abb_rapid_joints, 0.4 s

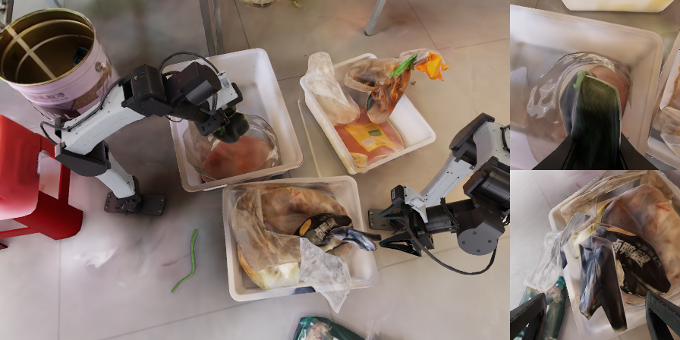R joints 150 55 79 -80 38 69, -109 -270 318, -10 76 -65, 91 -19 -36, 78. L joints -70 91 119 -84 -10 -9, 147 132 348, 35 -46 -81, -84 -54 -5, 22. Camera -282 28 1020, 39 2 -92, 6 -100 1
T_ROB_R: MoveAbsJ [150.5,54.6,79.4,-79.7,37.8,69.3], vmax, fine, tool0;
T_ROB_R: g_MoveTo 77.9;
T_ROB_L: MoveAbsJ [-70.0,91.4,119.4,-83.7,-10.0,-9.1], vmax, fine, tool0;
T_ROB_L: g_MoveTo 21.9;

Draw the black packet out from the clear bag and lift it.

T_ROB_R: MoveAbsJ [137.3,53.8,66.0,-62.7,28.7,54.6], vmax, fine, tool0;
T_ROB_R: g_MoveTo 78.2;
T_ROB_L: MoveAbsJ [-66.4,85.6,120.6,-87.1,-21.0,-9.9], vmax, fine, tool0;
T_ROB_L: g_MoveTo 0.0;
